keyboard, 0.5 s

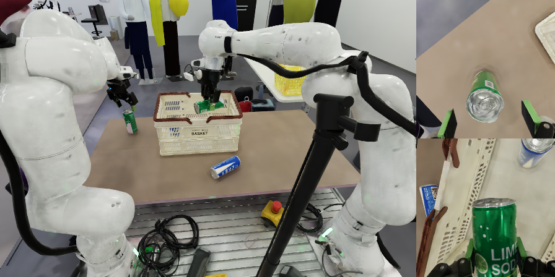R 7 471 816, -8 97 -23, -46 17 87, 54. L -403 526 887, 7 99 16, 92 0 -38, 88. Camera 674, 0 63 78, 100 -1 0

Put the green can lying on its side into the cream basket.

R> a50 f115 w28 i7 q22 j5 x41 L> a5 f43 x4
